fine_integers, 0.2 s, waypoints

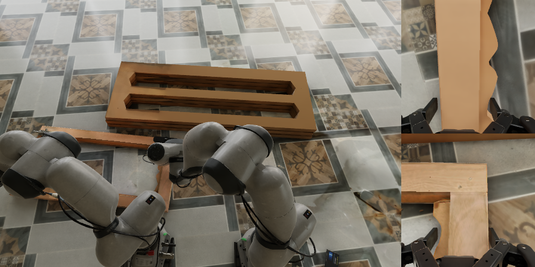R 379 206 10, 30 -1 -95, -4 -100 0, 89. L 264 896 17, 0 1 -100, -4 -100 -1, 89. Camera -88 34 1187, 48 1 -88, 6 -100 2
37915,20595,980,30997,-673,4754,8919,26372,89581,1705,-31279,678,-41,8893

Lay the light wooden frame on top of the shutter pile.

37816,20460,1371,30962,-603,4770,8918,26335,89359,1876,-31253,618,41,8918
